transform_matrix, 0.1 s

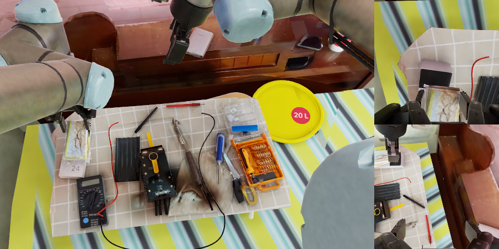R 531 -18 243, 5 30 -95, 98 -18 0, 88. L 424 232 76, -33 0 -94, 3 -100 -1, 54. Camera 70 -3 840, 41 -6 -91, -7 -100 3
right matrix: 0.167 0.984 0.055 0.531 0.937 -0.175 0.303 -0.018 0.308 0.001 -0.951 0.243; gripper: 0.088
left matrix: 0.944 0.027 -0.330 0.424 0.030 -1.000 0.005 0.232 -0.329 -0.015 -0.944 0.076; gripper: 0.054

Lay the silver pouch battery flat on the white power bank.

right matrix: 0.166 0.985 0.055 0.531 0.937 -0.175 0.303 -0.018 0.308 0.001 -0.951 0.243; gripper: 0.087
left matrix: 0.932 -0.085 -0.353 0.415 -0.079 -0.996 0.030 0.242 -0.354 0.000 -0.935 0.070; gripper: 0.014
